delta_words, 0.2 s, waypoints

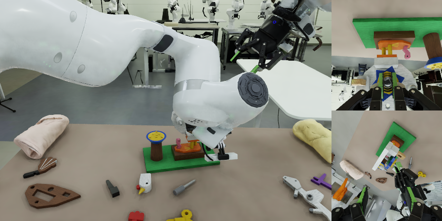R 237 205 699, -57 82 -1, 57 39 -73, 71. L 112 394 632, -14 71 69, -98 -1 -19, 16. Camera 541, 0 45 89, 100 0 0

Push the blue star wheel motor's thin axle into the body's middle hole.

R close 1 L left 1 down 1 away 8 tipaway 0 close 16
